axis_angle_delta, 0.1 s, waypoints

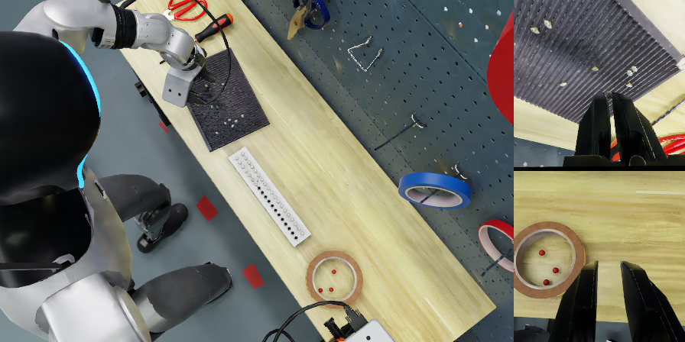R 264 -324 102, 70 7 -71, 10 -99 -1, 17. L 285 250 40, 21 12 -97, -55 83 -2, 5. Camera 144 -193 873, 15 23 -96, 85 -53 0

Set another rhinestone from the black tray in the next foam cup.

right position: 0.0 0.0 0.0; rotation: 0.72 -0.68 -0.13 0.3; gripper: 1.7
left position: -0.9 -10.6 1.3; rotation: -0.49 -0.05 0.87 39.6; gripper: 0.1
